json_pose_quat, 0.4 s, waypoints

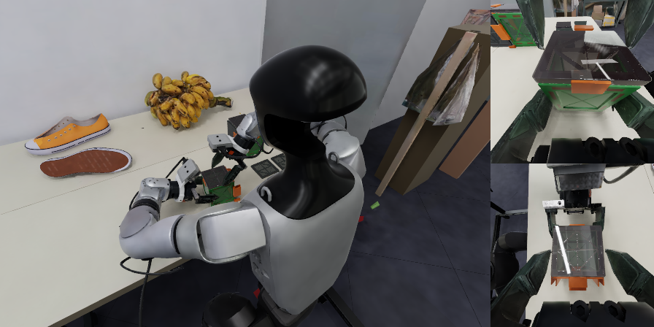R 280 10 96, 9 63 -77, 99 -16 -2, 81. L 284 39 44, -11 -90 -42, -99 12 0, 73. Camera -175 232 572, 62 -43 -66, -57 -83 0
{"right": {"position": [0.280, 0.010, 0.096], "rotation": [0.227, -0.718, -0.608, -0.253], "gripper": 0.081}, "left": {"position": [0.284, 0.039, 0.044], "rotation": [0.406, 0.558, -0.630, 0.357], "gripper": 0.073}}

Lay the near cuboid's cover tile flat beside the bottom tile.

{"right": {"position": [0.280, 0.011, 0.100], "rotation": [0.227, -0.717, -0.609, -0.253], "gripper": 0.062}, "left": {"gripper": 0.060}}
